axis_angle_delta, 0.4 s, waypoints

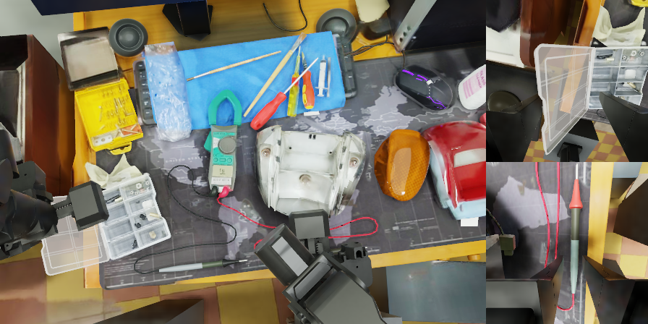R 180 -122 23, 33 -12 -94, -94 -9 -32, 24. L 233 293 90, 0 -1 -100, 34 -94 0, 69. Camera 152 1 752, 27 -1 -96, -3 -100 0

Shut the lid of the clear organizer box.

right position: 0.1 0.0 -0.6; rotation: -0.24 -0.97 -0.04 0.1; gripper: 1.9
left position: 0.7 -1.9 1.6; rotation: -0.96 -0.05 0.27 0.3; gripper: 6.9
